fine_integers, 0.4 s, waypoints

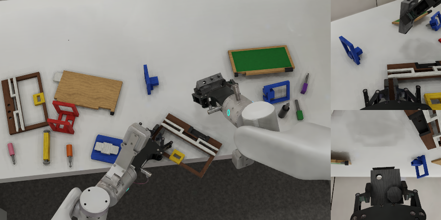R 631 -68 105, 67 18 -72, -26 96 -1, 58. L 571 62 25, 73 -59 -36, -63 -78 0, 9. Camera 193 89 1060, 38 -5 -92, -12 -99 0
63057,-6775,10497,-3193,23565,1209,5791,57130,6176,2501,21834,-7737,15046,854

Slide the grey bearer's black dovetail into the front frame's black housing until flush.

63048,-6770,10497,-3200,23562,1213,1657,56367,6063,2835,23928,-4843,16041,0
